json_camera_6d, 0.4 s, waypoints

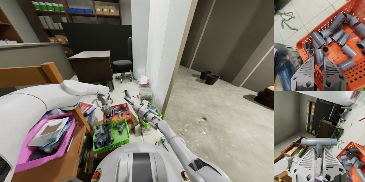R -98 75 754, -71 -46 53, 18 62 77, 35. L -317 272 872, -16 70 69, 94 32 -10, 42. Base. Camera 759, 0 -84 -55
{"right": {"position": [-0.098, 0.075, 0.754], "rotation": [0.677, -0.643, 0.357, 0.180, 0.615, 0.767], "gripper": 0.035}, "left": {"position": [-0.317, 0.272, 0.872], "rotation": [0.291, -0.638, 0.713, 0.943, 0.316, -0.103], "gripper": 0.042}, "base": [0.000, 0.000, 0.000]}

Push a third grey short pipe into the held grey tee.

{"right": {"position": [-0.098, 0.076, 0.754], "rotation": [0.677, -0.644, 0.357, 0.181, 0.615, 0.767], "gripper": 0.000}, "left": {"position": [-0.314, 0.271, 0.871], "rotation": [0.288, -0.640, 0.713, 0.945, 0.309, -0.105], "gripper": 0.043}, "base": [0.000, 0.000, 0.000]}
